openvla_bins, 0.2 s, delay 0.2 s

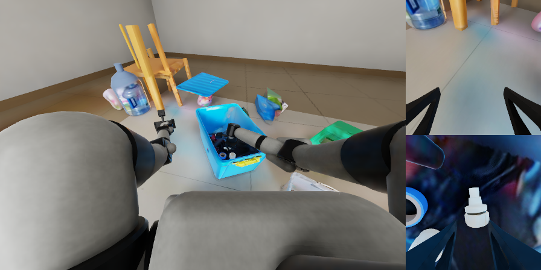R 194 86 799, 6 65 76, 42 -71 57, 44. L -279 -86 851, -23 -28 93, 96 -20 18, 89. Base. Camera 751, -1 -70 -71

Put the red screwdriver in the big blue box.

130 124 117 130 127 129 128 128 128 128 128 128 128 253 128 128 128
